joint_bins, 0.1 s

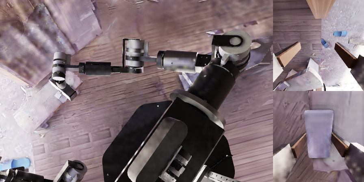R joints 160 -112 -129 -28 30 84 -51, 578 23 156, 14 14 -98, 99 -5 14, 52. L joints -119 -110 81 -102 26 128 -124, 482 459 210, -2 -2 -100, 66 75 -3, 74. Camera 90 16 1359, 14 -20 -97, -80 -59 0

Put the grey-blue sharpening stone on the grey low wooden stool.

128 129 129 123 128 132 129 35 128 128 128 128 128 128 128 255
